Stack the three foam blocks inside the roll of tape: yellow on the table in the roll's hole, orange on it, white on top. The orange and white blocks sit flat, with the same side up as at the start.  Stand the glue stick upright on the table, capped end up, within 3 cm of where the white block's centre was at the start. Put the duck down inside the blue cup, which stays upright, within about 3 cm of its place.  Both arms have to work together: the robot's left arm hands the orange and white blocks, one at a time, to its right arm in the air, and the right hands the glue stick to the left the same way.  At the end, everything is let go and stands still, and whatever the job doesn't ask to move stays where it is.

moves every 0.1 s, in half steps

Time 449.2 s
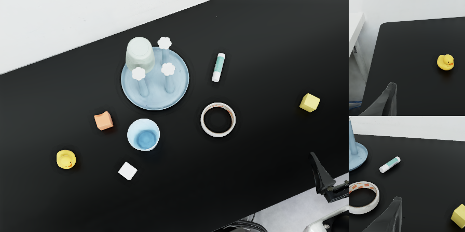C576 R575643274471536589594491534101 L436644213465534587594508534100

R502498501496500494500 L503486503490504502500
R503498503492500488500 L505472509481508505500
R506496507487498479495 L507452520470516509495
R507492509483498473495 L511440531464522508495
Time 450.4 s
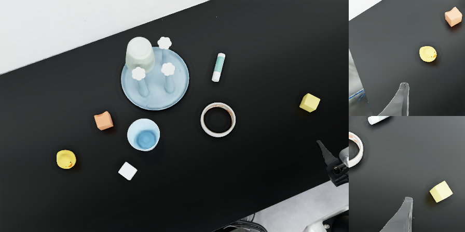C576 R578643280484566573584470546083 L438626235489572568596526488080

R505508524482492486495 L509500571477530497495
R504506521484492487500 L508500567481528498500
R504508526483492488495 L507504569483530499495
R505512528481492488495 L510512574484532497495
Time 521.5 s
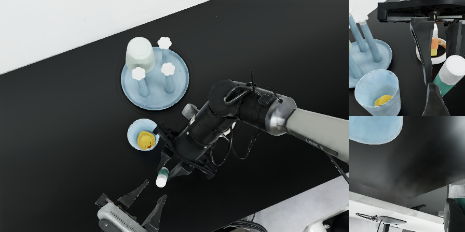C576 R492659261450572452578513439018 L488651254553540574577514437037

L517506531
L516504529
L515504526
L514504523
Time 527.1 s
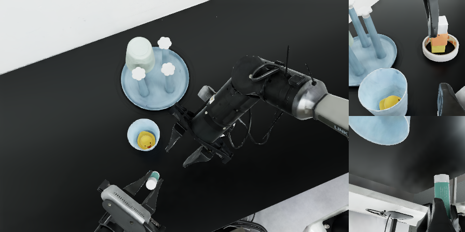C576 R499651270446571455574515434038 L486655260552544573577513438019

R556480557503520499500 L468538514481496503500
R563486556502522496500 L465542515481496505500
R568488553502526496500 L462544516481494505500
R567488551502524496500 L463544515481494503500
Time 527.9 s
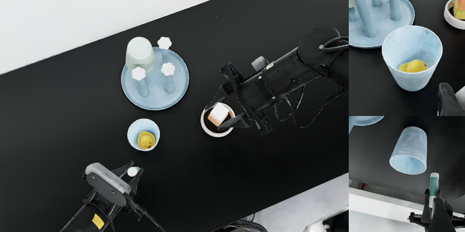C576 R518646288436572474553517417038 L475667265546558567580504441019

R544494519499514497500 L477524503489496504500
R539496517499512497500 L480522502490496502500
R539496515499512497500 L478522501490496502500
R536498511501512498500 L478520499490496502500
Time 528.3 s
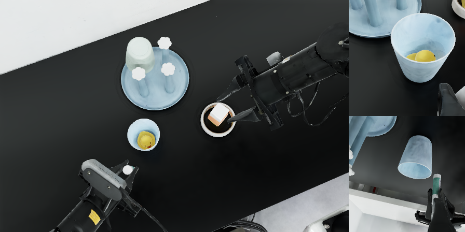C576 R523645291434572478547517413038 L473670266545561565581503442019

R533498510501510498500 L483518499492498503500
R529500508501508498500 L485516500493498501500
R525498508499508497500 L485514500495498502500
R525498508499508497500 L486514498495498502500
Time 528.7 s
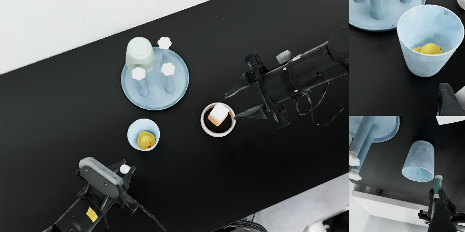C576 R526644293433572482543517411038 L471671266544563564582502442019

R525498508501508498500 L486512498495498502500
R522500505501506498500 L487510499495498502500
R517502501 L490508498
R512502498 L494508498
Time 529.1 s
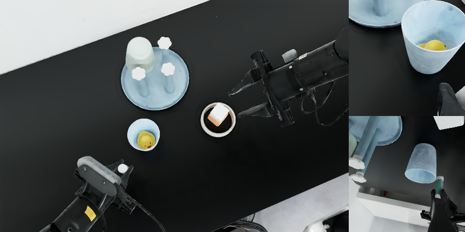C576 R528644294433572483541517410038 L470672266544564564582501443019

R510502498 L494506498
R509502499 L494506498
R509502499 L494504498
R509502499 L495506496
R509502499 L495506496
R509502499 L495506496
R508502501 L495504496
R506502501 L495506496
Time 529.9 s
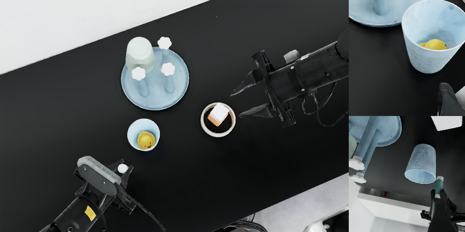C576 R528644294433572484540517410038 L470672266543564564582501443019

R504502500 L494504498
L497504497
L497504497
L497504497
L497504497
L497504497
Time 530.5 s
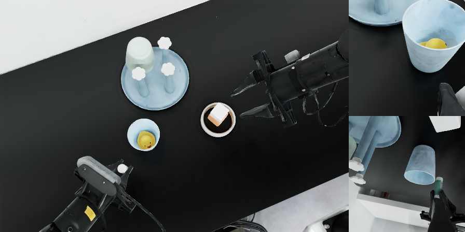C576 R529644293433572484540517410038 L469672266543564563582501443019

L496504498
hold
hold
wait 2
L500516500
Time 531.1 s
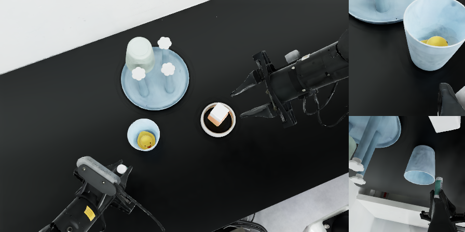C576 R529644293433572484540517410038 L469673266543565563582501443019

L501526503
L501526503
L504520506
L506514507
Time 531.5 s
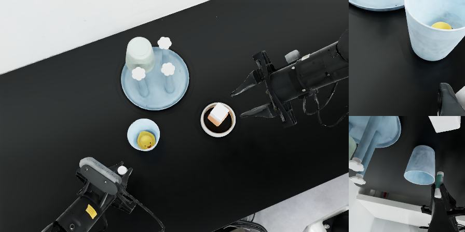C576 R529644293433572484540517410038 L468679266542567562583500444019

L506512507
L504510506
L504510506
L506510507
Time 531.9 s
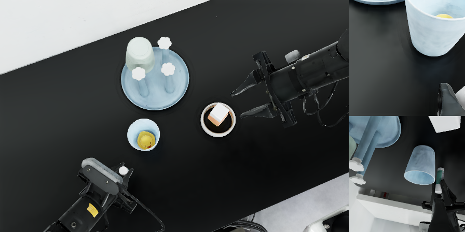C576 R529644293433572484540517410038 L468682266542566562582500443019

L504508506
L505504504
L504504502
hold
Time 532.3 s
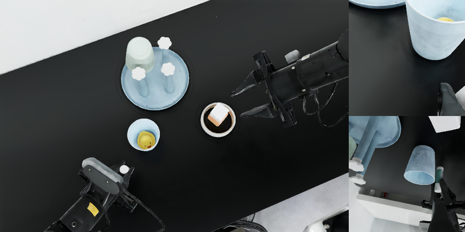C576 R529644293433572484540517410038 L469682266543565563582501443019

hold
hold
hold
hold
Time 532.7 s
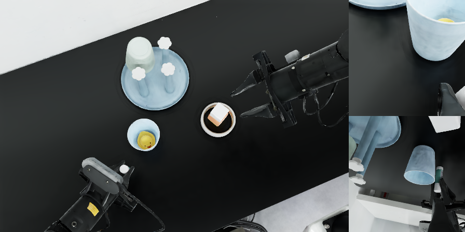C576 R529644293433572484540517410038 L469682267543564564582501443019

hold
hold
hold
hold
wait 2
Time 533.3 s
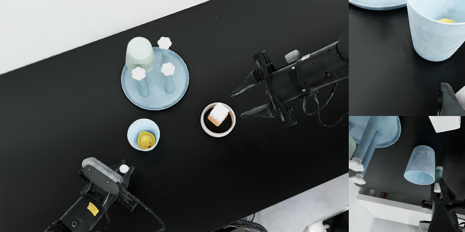C576 R529644293433572484540517410038 L469682267543564564583501444019

L499502497498500499525
L499502497498500499525
L500498500500498500514
L501492503
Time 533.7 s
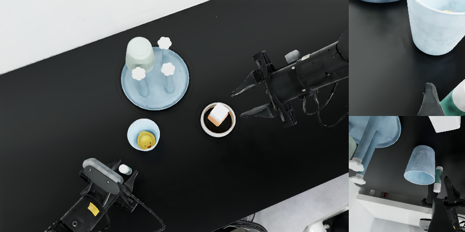C576 R529644293433572484540517410038 L468683266542566563583500444043

L501490503
L501490503
L496478494
L491468485
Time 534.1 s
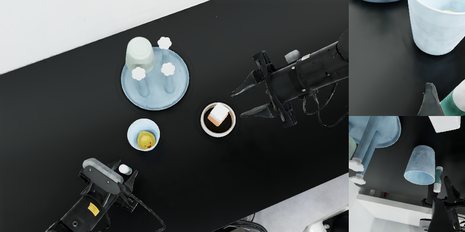C576 R529644293433572484540517410038 L468683266542566563583501444043

L481454472
L476444466
L473436451
L475432441504498500500
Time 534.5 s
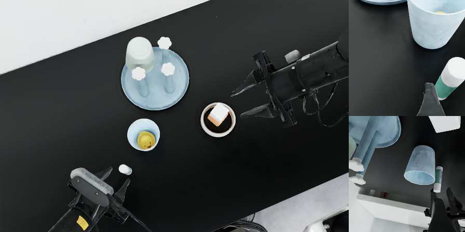C576 R529644293433572484540517410038 L464676260542565563583501444043

L482430425508492501500
L490430413511488500500
L494450439509490499500
L497470471507494499500
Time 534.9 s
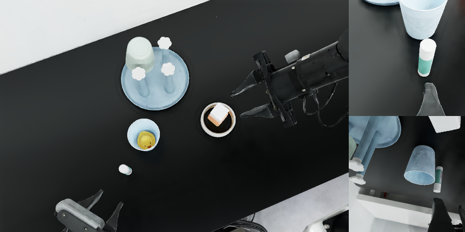C576 R529644293433572484540517410038 L463667248538564567585504448043

L498484495
L498486499
L497486501
L500486500
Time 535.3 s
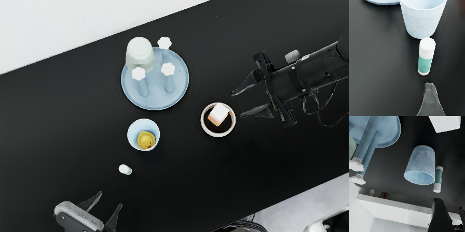C576 R529644293433572484540517410038 L462667247538564567585504448043

L500486500
L500488500
L500488500
L502488501
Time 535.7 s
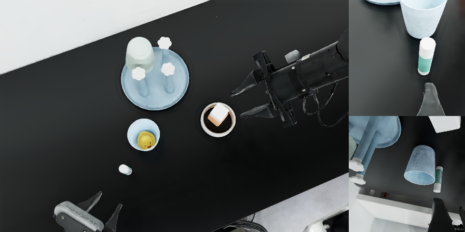C576 R529644293433572484540517410038 L462667247538564567586504448043

L502486501
L502486501
L499488502
L499488502
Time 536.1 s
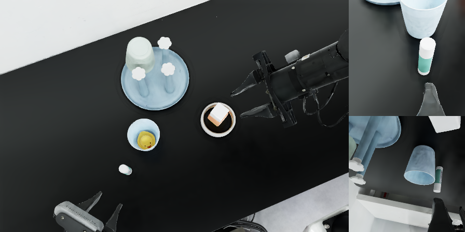C576 R529644293433572484540517410038 L462667247538564567586504448043

L502488501
L502488501
L502488501
L500488500
